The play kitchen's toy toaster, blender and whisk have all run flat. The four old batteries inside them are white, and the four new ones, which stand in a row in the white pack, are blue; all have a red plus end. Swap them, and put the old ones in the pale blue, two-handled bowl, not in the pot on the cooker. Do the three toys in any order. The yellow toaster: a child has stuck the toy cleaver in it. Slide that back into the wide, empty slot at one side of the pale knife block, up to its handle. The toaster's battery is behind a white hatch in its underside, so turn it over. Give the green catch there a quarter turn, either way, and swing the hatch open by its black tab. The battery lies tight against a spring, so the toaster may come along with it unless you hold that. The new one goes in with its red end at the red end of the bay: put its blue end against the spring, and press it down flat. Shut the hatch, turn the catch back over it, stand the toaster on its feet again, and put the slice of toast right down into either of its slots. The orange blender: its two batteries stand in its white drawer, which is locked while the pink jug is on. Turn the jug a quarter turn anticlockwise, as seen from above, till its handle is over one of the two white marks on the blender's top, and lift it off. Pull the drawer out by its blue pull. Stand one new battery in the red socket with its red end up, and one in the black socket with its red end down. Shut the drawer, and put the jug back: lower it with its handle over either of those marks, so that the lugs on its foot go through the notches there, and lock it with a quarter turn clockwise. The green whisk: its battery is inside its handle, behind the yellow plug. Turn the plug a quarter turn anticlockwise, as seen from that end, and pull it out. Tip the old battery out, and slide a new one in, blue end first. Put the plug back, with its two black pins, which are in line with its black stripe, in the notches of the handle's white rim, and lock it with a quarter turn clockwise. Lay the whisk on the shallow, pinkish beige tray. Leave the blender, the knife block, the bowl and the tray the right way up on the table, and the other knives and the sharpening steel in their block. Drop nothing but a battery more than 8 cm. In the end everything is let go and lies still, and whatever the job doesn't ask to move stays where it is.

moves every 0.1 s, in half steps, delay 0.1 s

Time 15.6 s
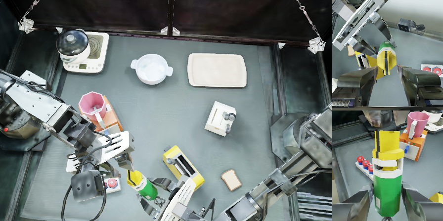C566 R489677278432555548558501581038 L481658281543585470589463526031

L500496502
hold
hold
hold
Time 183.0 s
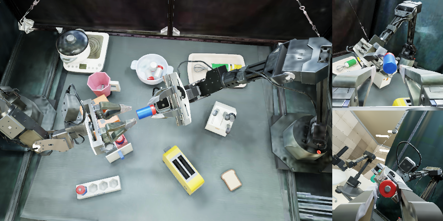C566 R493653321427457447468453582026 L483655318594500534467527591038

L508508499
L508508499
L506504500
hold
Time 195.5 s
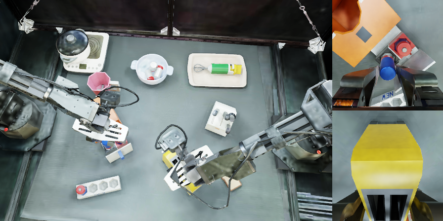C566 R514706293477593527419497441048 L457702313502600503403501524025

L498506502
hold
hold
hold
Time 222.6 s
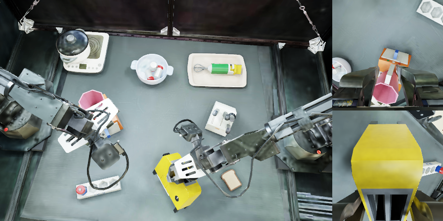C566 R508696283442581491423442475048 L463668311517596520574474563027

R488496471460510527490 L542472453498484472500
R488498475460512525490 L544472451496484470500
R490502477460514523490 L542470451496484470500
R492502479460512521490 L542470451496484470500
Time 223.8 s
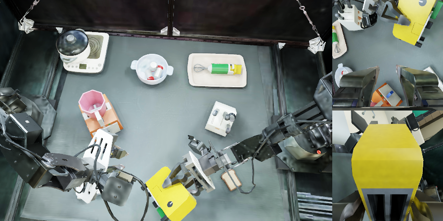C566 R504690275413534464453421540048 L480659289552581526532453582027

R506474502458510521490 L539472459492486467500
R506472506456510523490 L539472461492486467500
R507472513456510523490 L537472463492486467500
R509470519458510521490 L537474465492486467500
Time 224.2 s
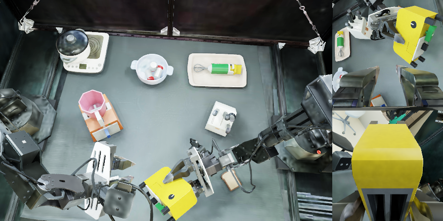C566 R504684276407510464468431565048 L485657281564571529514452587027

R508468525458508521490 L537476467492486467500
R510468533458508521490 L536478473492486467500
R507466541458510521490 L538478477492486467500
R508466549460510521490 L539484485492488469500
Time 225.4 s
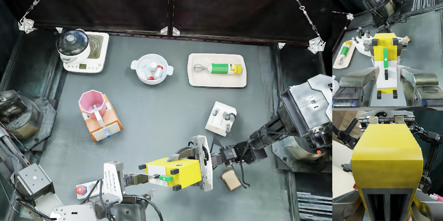C566 R505674287406476475486460591048 L497658276577554535489458590027

R504500502 L523496516
R504502502 L521494518
R504502502 L517492513
L511490511
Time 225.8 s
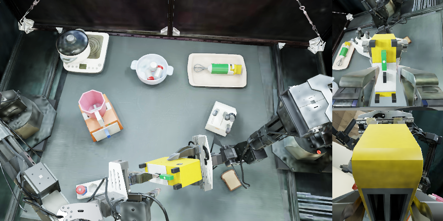C566 R506674287406475475486460591048 L499660276577554535489458590027

L509488509
L509486511
L509486511
L507488509
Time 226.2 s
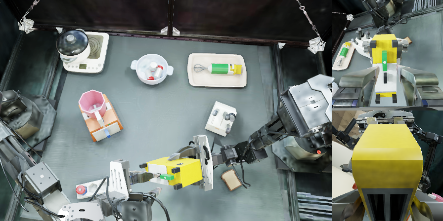C566 R506674288406476475486460591048 L500660277577553535488458590027

L504490504
L502490500
L500492500
L500492500
L500494500
L500494500
L500496500
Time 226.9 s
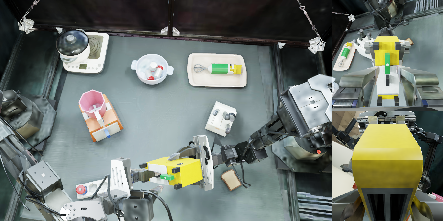C566 R506674288406476475486460591048 L500659278577553535487458590027

L500496502
hold
hold
hold
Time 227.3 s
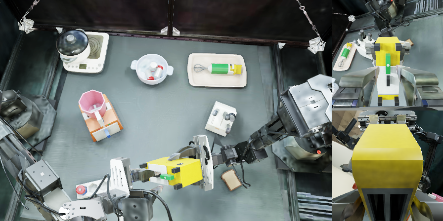C566 R506674288406476475486460591048 L500658278578552535487459590027

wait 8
L506506502
L512512505
L514514507
L515516507500498502500
L514520505
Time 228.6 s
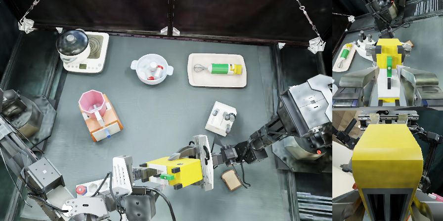C566 R506674288406476475486460591048 L502658279578552535486460591027

L514522505
L512520501
L508516501
L506514498
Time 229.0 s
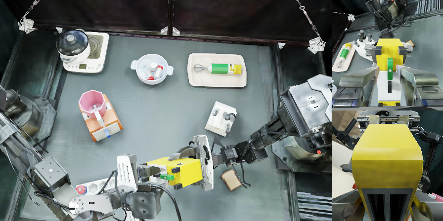C566 R506674288406476475486460591048 L504660280577553535486460591027

L502512496
L502510498
L502510498
L502510498
L502510498
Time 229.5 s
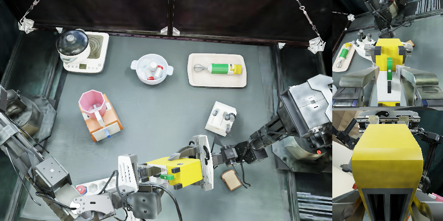C566 R506674288406476475486460591048 L504661280577553535486459590027

L502504498
hold
hold
hold
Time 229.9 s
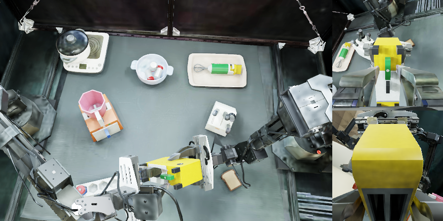C566 R506674288406476475486460591048 L504661280577553535487459590027

hold
L500500500500498500495
L500500500500498500495
L500500500500500500493
L500500500500500500493
L500500500500500500493
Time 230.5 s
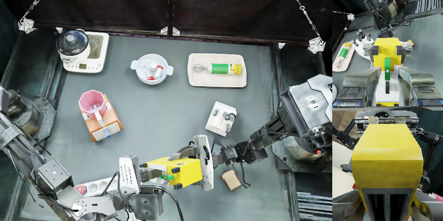C566 R506674288406476475486460591048 L505661280577553536486459590017

L500500500500500500493
L500500500500500500494
L500500500500500500495
L500500500500500500495
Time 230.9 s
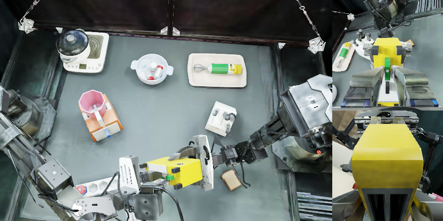C566 R506674288406476475486460591048 L505661280577553536486459590009

L500500500500500500495
L500500500500500500495
L500500500535524517506
L500500500570548533500
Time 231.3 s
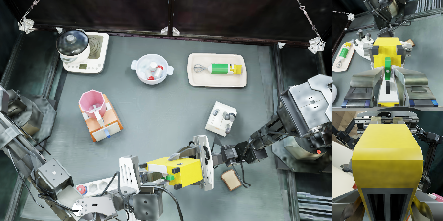C566 R506674288406476475486460591048 L505661280577553536489456589009

L500500500589562543500
L500502498593564545500
L500502498595566545500
L498502500593566545500
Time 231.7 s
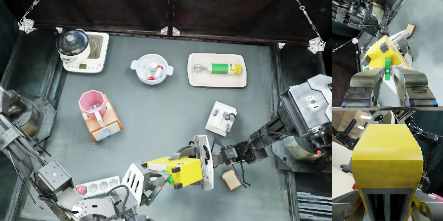C566 R506674288406475475486461591048 L505661279576554536533420550009

L500502502593564545500
L498502500593566545500
L498500502558542526500
L498500502523518510500
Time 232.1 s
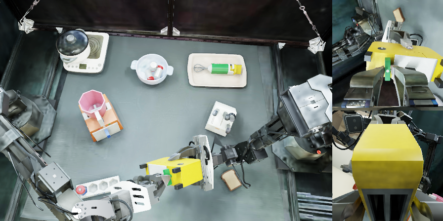C566 R506674287406476475486461591048 L505662279575555536564426478009

L500498502506504500500
hold
L498498502
L498498502
L500498504
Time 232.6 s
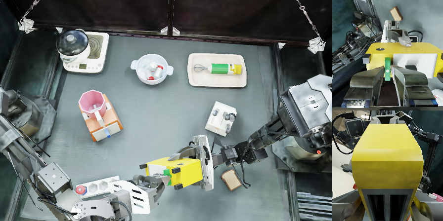C566 R506674287406476475486461591048 L505662279576554536564427476009

hold
hold
hold
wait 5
L500498502500500500516
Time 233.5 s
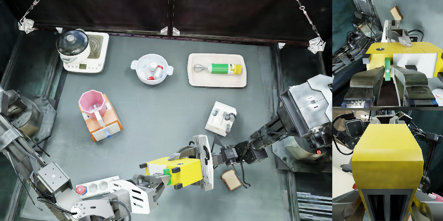C566 R506674288406476475486461591048 L505662279576554536564427475009

L500498500500500500516
L498500500498498500510
L498504498
L483494487
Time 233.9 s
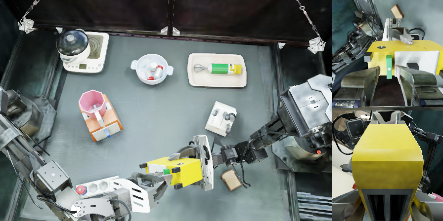C566 R506674288406476475486461591048 L505661280576553537564427474024

L468484477
L471484480463478483500
L482488479428456466500
L493496487411442457500
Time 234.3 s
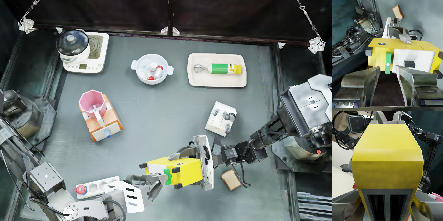C566 R506674288406476475486461591048 L501659279576554537558419499024

L497496490409438455500
L501496490407438455500
L501496490407438455500
L501496490407438455500
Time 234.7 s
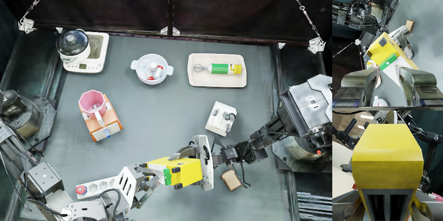C566 R506674288406476475486461591048 L501659279576554536527423558024

L503494492407436455500
L496506500440456473500
L489516507474478494500
L485520509494492506500
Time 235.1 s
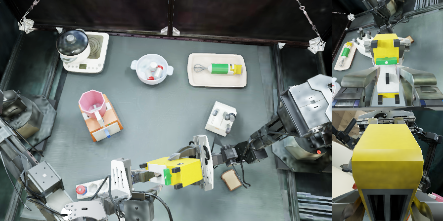C566 R506674288406476475486461591048 L500661278576554536487458590024

L485524511497496508500
L487522509498496506500
L489518509498496504500
L489518507500496504500
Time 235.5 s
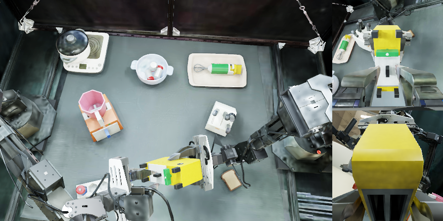C566 R506674288406476475486461591048 L498664280573557537487459590024

L489516507500496506500
L489516507500498506500
L491514507
L494510504
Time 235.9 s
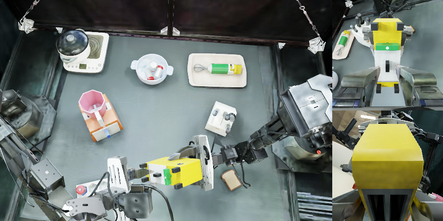C566 R506674288406476475486461591048 L496666281571560538486459590024

L498506502
L500506502
L500504500
L500504500
L500504502
hold
L504506502
L508510505498498502500
L512512505
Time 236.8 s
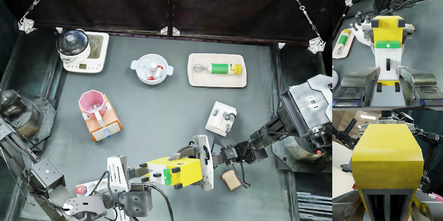C566 R506674288406476475486461591048 L496667281570560538486459590024

L514514507
L516516503
L512514501
L508510499
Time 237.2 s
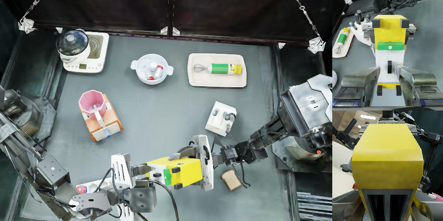C566 R506674288406476475486461591048 L498668283570561538486460591024

L504506496
L502506496
L504504496
L504504496
L502504498
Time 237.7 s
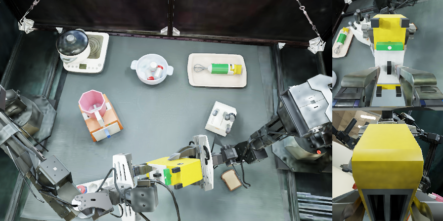C566 R506674288406476475486461591048 L498669283569561538486460590024

hold
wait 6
L500500500500500500495
L502500498500500500495
L500500500500500500495
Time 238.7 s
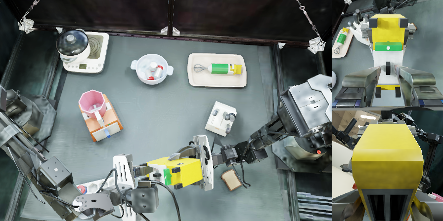C566 R506674288406476475486461591048 L498669283570561538486460590021

L500500500500500500495
L500500500500500500495
L500500500500500500495
L500500500500500500495
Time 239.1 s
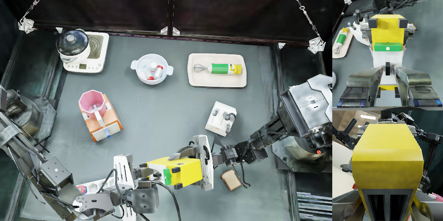C566 R506674288406476475486461591048 L498669282570561538486460590014

L500500500500500500495
L500500500500500500495
L500500500500500500495
L500500500500500500495
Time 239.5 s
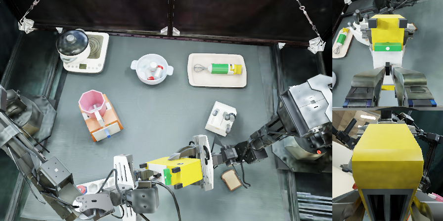C566 R506674288406476475486461591048 L498669282570561538486460590007

L500500500500500500495
L500500500500500500495
L484490495501508486508
L467480487502516472500
L461480487503520464500
L457482485505522462500
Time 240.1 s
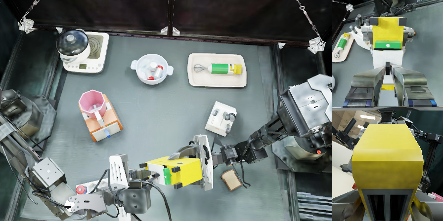C566 R506674288406476476486461591048 L497669282577553535485461591007

L459490489507522460500
L461494491509522461500
L462500493509522461500
L462504495509522461500
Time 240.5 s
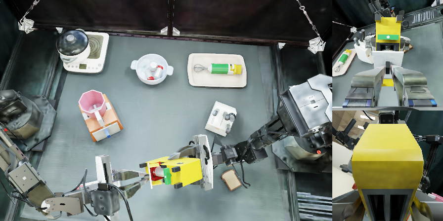C566 R506674288406476476487461591048 L491668281592529527486462591007

L462518497511522463500
L464530499515520465500
R500502496 L466534499515520465500
L468536502515520465500
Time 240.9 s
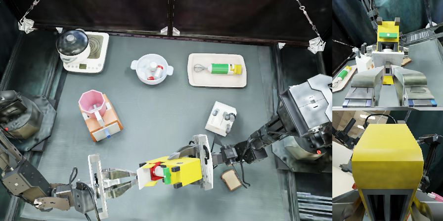C566 R506674288406476476487461591048 L487670281598509519486462591007

L473536508513520467500
L479536512512516473500
L487532517510510479500
L489530519509508483500
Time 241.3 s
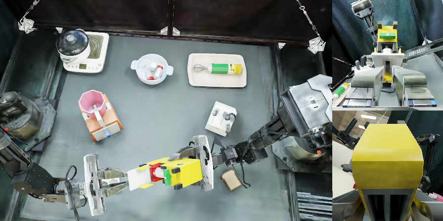C566 R506674287406476475486461591048 L484673281599487508487461591007

L491530519507508483500
L491532519507508485500
L492530521507506486500
R500496502 L494526520507502492500
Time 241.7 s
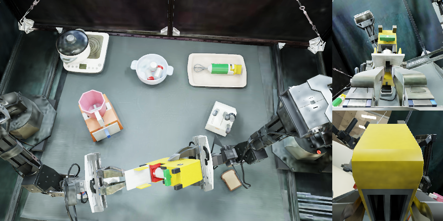C566 R506675287406476475486461591048 L483675282596472501488461591007

L495522518506498500500
L499516516504496504500
L501514514504496504500
L499514512
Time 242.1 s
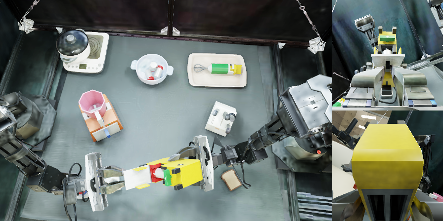C566 R506675287406476475486461591048 L483676282595470500487460591007

L499514514504496504500
L499514514504496504500
L499514514
L499514514504496504500
L499514514504496504500
L499514514
L499514514
L500506506504496504514
L500500500504496504514
L498496498502498502508
L498492498
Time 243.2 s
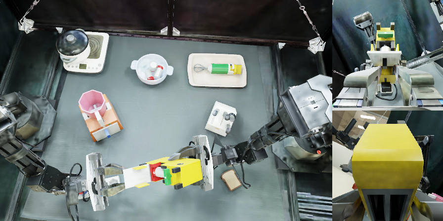C566 R506674288406476476487461591048 L483677282596472501487459590020

L468492496
L438492493496498502500
L429484479497490514518
L438482471496482528518
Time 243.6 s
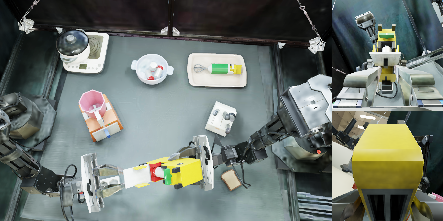C566 R506674288406476476487461591048 L479677281597474503486460590024

L456476471497478536511
L470468472495476540500
L490464473493476540500
L502462472493476540500
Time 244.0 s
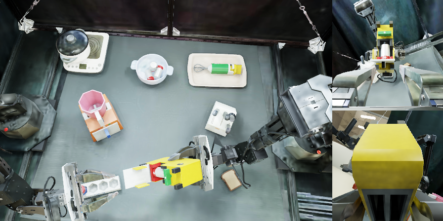C566 R506674287406476475486461591048 L472673276599495516483456588038

L520464479491476539500
L529466484489476539500
L541470493487478539500
L548474502487478539500
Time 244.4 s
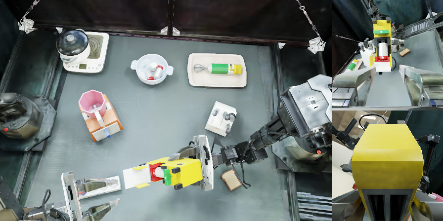C566 R506674287406476475486461591048 L475667272594520529483454587038

L550478508485478539500
L549480512485478539500
L545492515485480541500
L541498519485482541500
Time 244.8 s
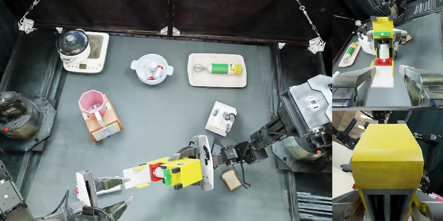C566 R506674287406476475486461591048 L485664274579547539484455588038

L536508525485482539500
L532514527485482539500
L521510518488488525500
L517510511493492514500
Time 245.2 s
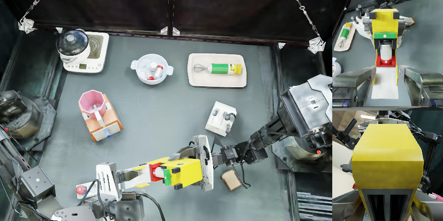C566 R506674287406476475486461591048 L490665278564565541485458589038

L515510507496498506500
L516512505
L515510509498498502500
L514510507
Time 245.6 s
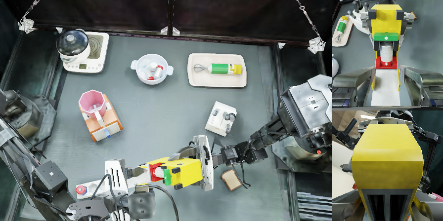C566 R506674287406476475486461591048 L493668280560569541484460590038

L514508507500500504500
L514506505
L514506507498500502500
L510502503
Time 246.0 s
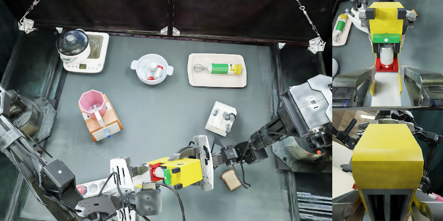C566 R506674287406476475486461591048 L495670281558570541485459590038

L506498500
L502496498
L504494498
L504494498
L502496500
